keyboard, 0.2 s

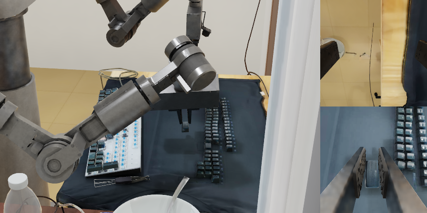R 63 639 1165, 8 82 57, 100 -7 -4, 14. L 111 659 1630, -1 100 0, -11 0 -99, 94. Camera 713, 0 46 89, 100 0 0

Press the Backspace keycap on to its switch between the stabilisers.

R> a45 r4 w6 q1 l1 x4 L> x1
